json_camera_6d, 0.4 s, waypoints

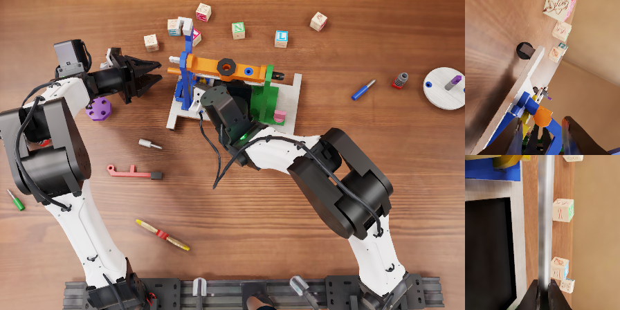R 11 -172 916, 6 -73 69, 7 -68 -73, 7. L -181 -198 920, 85 -32 42, 7 -71 -70, 30. Camera 886, -1 -30 -95
{"right": {"position": [0.011, -0.172, 0.916], "rotation": [-0.996, -0.089, -0.014, 0.071, -0.682, -0.728], "gripper": 0.007}, "left": {"position": [-0.181, -0.198, 0.920], "rotation": [-0.521, -0.625, 0.581, 0.072, -0.710, -0.700], "gripper": 0.030}}

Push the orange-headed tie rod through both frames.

{"right": {"position": [0.026, -0.169, 0.916], "rotation": [-0.995, -0.097, -0.005, 0.070, -0.682, -0.728], "gripper": 0.000}, "left": {"position": [-0.181, -0.198, 0.920], "rotation": [-0.521, -0.625, 0.582, 0.071, -0.711, -0.699], "gripper": 0.030}}
